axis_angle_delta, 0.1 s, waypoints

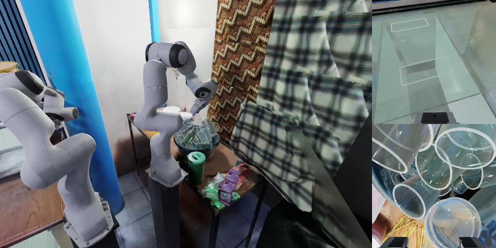R 135 -650 34, 42 15 -90, -24 97 6, 41. L 741 233 72, 73 66 -17, -26 4 -96, 0. Camera -681 242 590, 63 -61 -47, -69 -72 0

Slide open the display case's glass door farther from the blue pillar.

right position: 0.0 0.0 0.3; rotation: -0.42 -0.91 -0.06 0.4; gripper: 4.1
left position: 2.9 0.5 -0.2; rotation: 0.49 0.71 -0.51 0.8
